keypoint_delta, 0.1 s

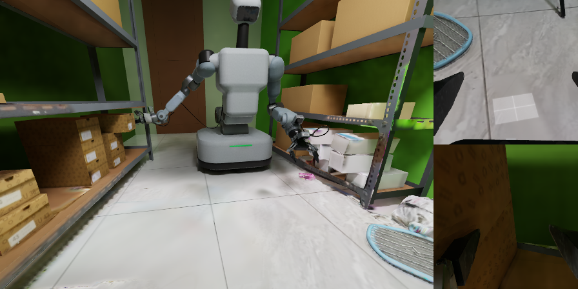R -693 162 1139, -85 17 -49, -49 6 87, 73. L 417 282 678, -2 57 -82, -100 -3 1, 101. Camera 401, 0 27 96, 100 1 0

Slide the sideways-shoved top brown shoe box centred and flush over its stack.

R477499495497500504501499496
